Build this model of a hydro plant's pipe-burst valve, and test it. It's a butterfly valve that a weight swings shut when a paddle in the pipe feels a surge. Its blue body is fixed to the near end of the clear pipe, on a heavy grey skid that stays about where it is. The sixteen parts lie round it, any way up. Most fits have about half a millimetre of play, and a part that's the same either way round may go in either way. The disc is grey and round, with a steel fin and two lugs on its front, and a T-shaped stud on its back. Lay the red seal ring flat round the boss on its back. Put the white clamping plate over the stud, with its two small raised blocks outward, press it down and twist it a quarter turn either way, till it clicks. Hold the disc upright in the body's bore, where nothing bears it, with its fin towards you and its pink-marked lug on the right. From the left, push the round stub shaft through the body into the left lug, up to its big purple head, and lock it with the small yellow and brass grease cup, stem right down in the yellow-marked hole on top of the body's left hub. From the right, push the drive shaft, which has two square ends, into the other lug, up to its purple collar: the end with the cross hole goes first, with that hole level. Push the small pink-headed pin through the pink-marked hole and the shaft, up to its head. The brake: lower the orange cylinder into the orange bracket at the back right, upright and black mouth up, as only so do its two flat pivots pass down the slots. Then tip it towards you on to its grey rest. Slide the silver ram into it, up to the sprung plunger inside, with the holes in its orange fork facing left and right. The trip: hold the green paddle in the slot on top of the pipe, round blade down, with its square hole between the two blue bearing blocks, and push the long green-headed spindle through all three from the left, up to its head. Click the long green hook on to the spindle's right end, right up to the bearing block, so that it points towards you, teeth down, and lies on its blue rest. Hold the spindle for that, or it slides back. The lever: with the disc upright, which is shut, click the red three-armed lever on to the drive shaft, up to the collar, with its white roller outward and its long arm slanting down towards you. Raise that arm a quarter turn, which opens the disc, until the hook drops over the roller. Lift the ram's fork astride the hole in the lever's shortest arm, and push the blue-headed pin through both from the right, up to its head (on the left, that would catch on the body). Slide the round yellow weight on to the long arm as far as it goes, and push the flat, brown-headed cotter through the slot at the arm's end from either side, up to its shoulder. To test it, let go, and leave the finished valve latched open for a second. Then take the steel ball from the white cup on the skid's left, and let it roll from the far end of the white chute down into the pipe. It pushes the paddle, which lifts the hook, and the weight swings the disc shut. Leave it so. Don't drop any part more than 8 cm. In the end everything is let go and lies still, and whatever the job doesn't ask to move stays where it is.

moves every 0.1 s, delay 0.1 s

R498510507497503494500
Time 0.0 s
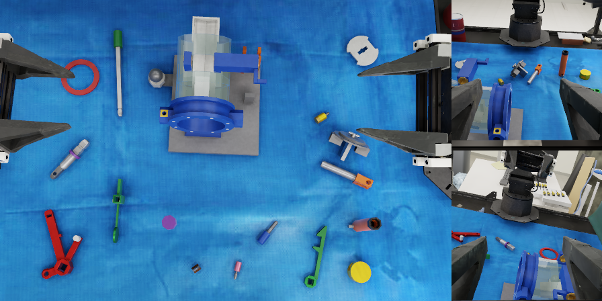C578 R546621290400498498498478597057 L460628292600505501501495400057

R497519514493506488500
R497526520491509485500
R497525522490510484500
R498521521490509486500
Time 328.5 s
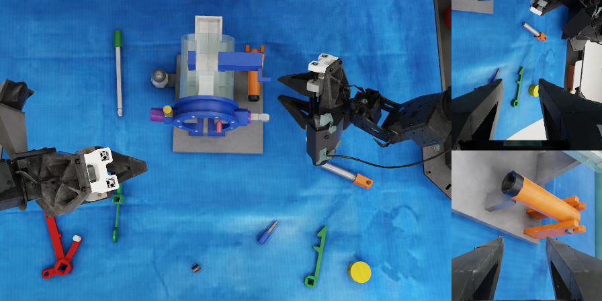C578 R532687318424551541488428568029 L479641274574559532561421504022

R504502496479502492500
R502499497479502492500
R502498498480503492500
R502497497481503492500
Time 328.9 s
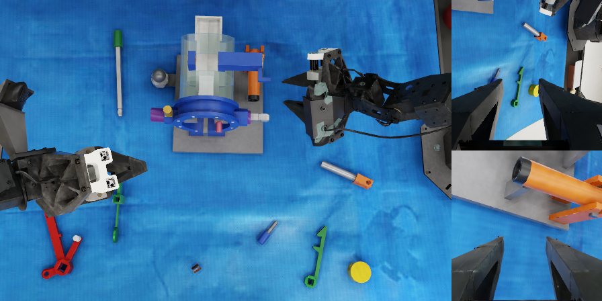C578 R534688317432568528486450585029 L479641274574559532561421504022

R503497495483504492500
R503497495486504492500
R504498492487506491500
R505500490487509490500
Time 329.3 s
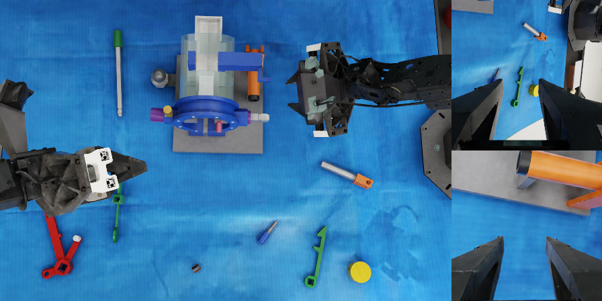C578 R536689316441579517488471595029 L479641274574559532561421504022

R508500486490509488500
R511500482492508486500
R514499475492507485500
R517498472492508484500
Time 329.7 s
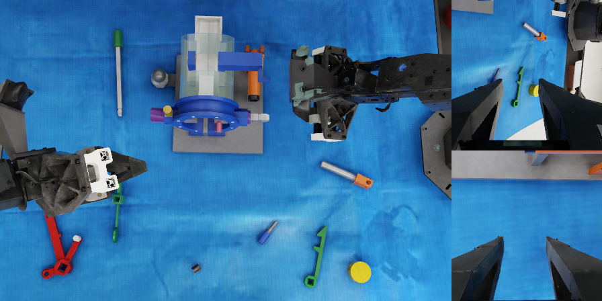C578 R540690312454588513501486599029 L479641274574559532561421504022

R520497469492509484500
R522496467492510484500
R523495466493510485500
R524495465493510485500
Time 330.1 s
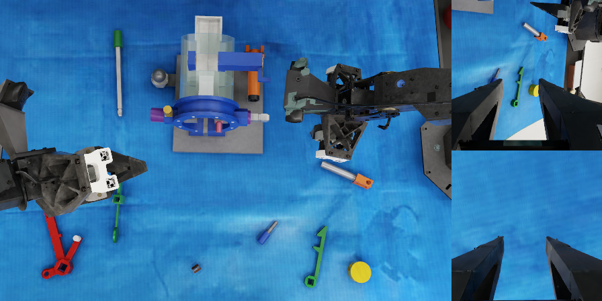C578 R548690302477597507516496599029 L479641274574559532561421504022

R516496474495505490500
R515496476495505491500
R516496477495506491500
R516495475496505491500
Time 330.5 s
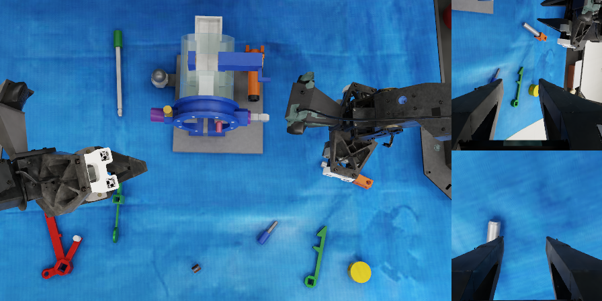C578 R556690293491600503528500596029 L479641274574559532561421504022

R511495481497503494500
R509495485498502495500
R509496487498502495500
R508496487498501495500
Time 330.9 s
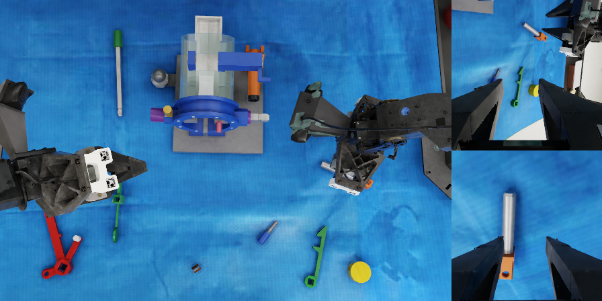C578 R560689288499600500535500594029 L479641274574559532561421504022

R506496488498500496500
R505496489498500497500
R505497490499501497500
R505497490499500498500
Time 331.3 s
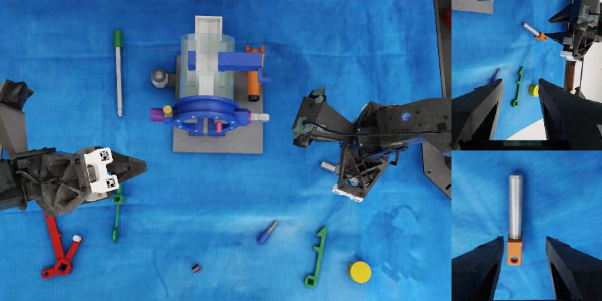C578 R563688285504600498538500592029 L479641274574559532561421504022

R505497490499500497500
R504497493
R502497495
R500497496
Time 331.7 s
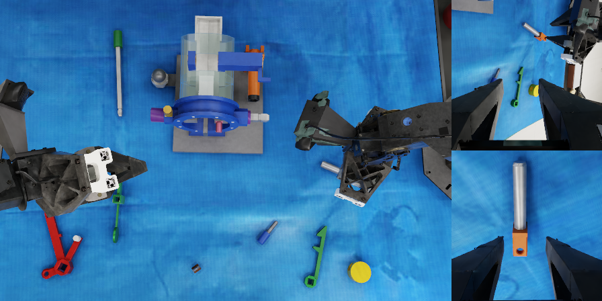C578 R564688283507600497541500591029 L479641274574559532561421504022

R500497496
R499497496
R499497497
R500498498
